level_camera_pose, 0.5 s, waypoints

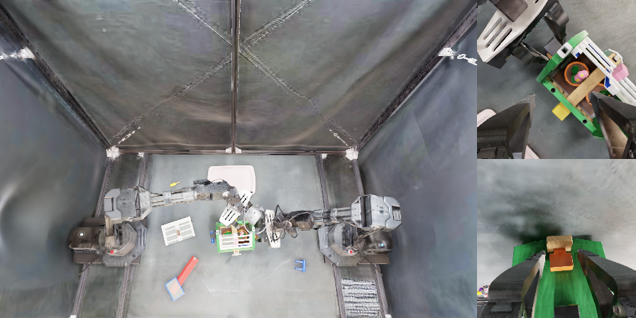R 109 1204 229, -49 87 -9, 10 -4 -99, 35. L 44 1084 265, 32 91 -25, -60 -1 -80, 61. Camera 1243, 2 90 44, 100 -3 0
R527801307451587491510496401035 L511771316532591475440499420061

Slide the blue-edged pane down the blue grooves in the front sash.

R532794308452587490511495401035 L508764308527593475438497422062
